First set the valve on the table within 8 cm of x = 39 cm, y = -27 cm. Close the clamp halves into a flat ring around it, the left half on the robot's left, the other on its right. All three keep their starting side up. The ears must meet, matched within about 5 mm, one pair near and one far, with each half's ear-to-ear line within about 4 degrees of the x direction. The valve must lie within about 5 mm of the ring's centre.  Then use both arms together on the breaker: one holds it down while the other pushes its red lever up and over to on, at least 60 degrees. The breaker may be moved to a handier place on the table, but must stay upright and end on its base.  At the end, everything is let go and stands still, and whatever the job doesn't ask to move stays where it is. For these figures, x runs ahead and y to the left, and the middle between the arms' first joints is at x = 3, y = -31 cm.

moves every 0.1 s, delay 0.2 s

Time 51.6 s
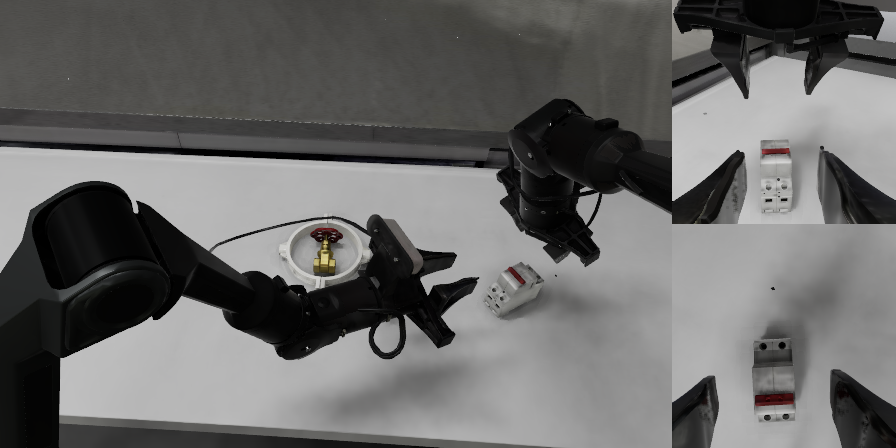C549 R573644364530594517546502411057 L543638349588518543544499410039

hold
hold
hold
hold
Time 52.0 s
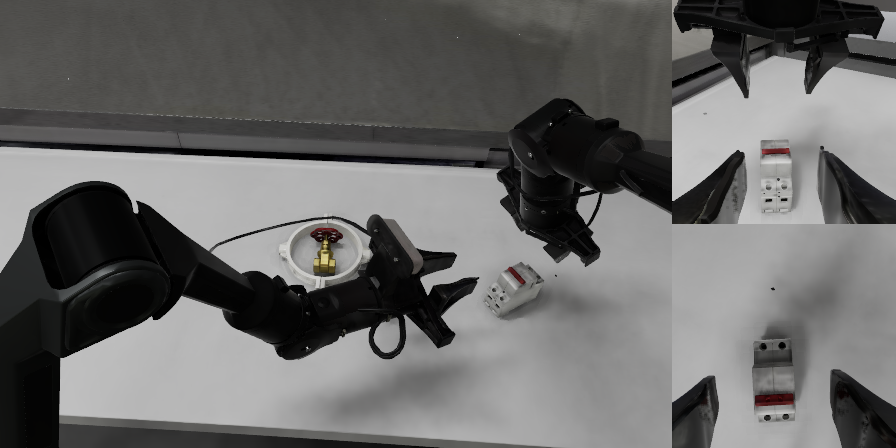C549 R573644364530594517546502411057 L543638349588518543544499410039

hold
hold
hold
hold
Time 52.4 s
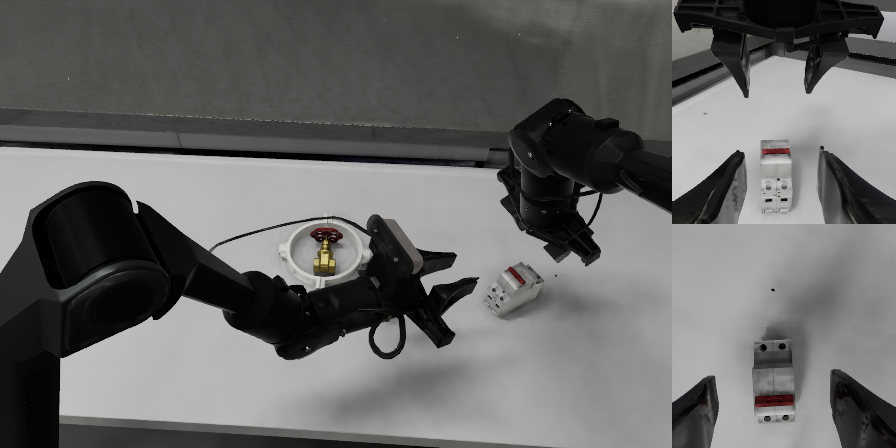C549 R573644364530594517546502411057 L543638349588518543544499410039

hold
hold
hold
hold
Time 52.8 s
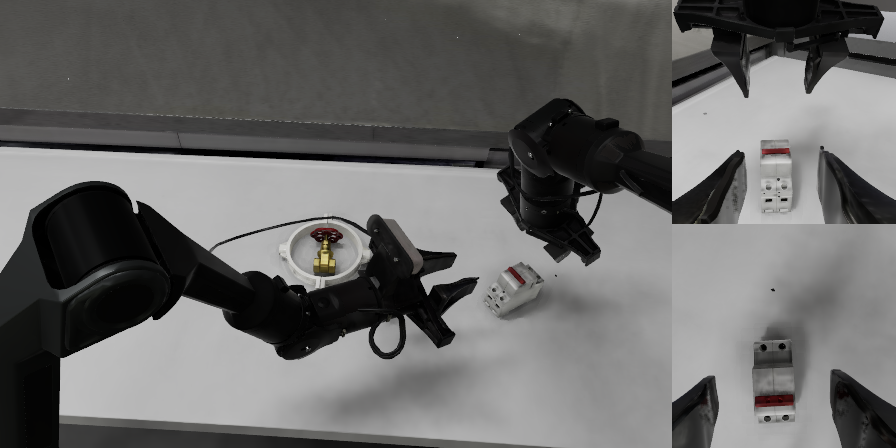C549 R573644364530594517546502411057 L543638349588518543544499410039

done
